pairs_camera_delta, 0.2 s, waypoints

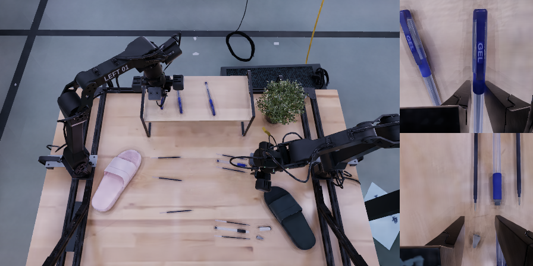R 201 139 1041, -42 30 86, 17 -90 40, 25. L -136 -145 1016, 9 39 92, -100 2 9, 9. Camera 1051, 1 -41 -91

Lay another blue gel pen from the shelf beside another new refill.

R: position x=+0 y=+0 z=+0 rotation rx=-0.1 ry=+0.0 rz=+0.0 grip=+1 | L: position x=+11 y=+10 z=-7 rotation rx=+0.0 ry=-0.6 rz=-3.1 grip=-9
